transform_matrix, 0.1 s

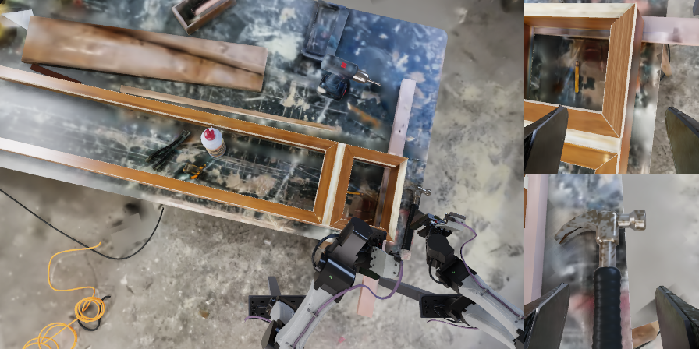R 322 -214 96, 88 -23 -41, -30 -95 -11, 65. L 232 75 329, 8 -76 -64, -96 13 -26, 73. Camera 257 368 1313, 17 0 -99, -1 -100 0
right matrix: 0.364 -0.305 0.880 0.322 -0.227 -0.945 -0.234 -0.214 0.903 -0.115 -0.413 0.096; gripper: 0.065
left matrix: -0.282 -0.956 0.079 0.232 -0.637 0.125 -0.761 0.075 0.718 -0.265 -0.644 0.329; gripper: 0.073

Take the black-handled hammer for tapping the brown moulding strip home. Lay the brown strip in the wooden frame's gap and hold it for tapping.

right matrix: 0.308 -0.296 0.904 0.331 -0.272 -0.938 -0.214 -0.208 0.912 -0.180 -0.370 0.109
left matrix: -0.283 -0.956 0.080 0.232 -0.636 0.124 -0.762 0.075 0.718 -0.266 -0.643 0.329; gripper: 0.074
